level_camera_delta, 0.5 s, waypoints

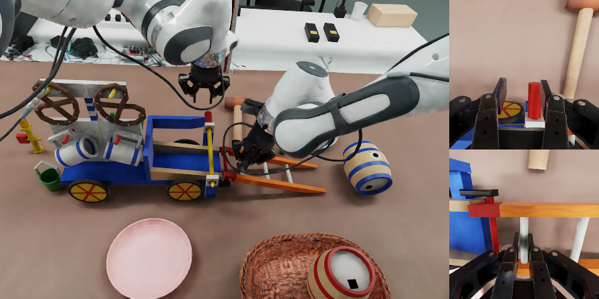R 123 670 534, -27 96 -2, 96 27 8, 11. L -5 562 687, -3 97 25, 100 0 10, 40. Camera 745, 8 75 66, 99 -10 0

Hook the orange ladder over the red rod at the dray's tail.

R496510503500500500489 L502501501500501500501
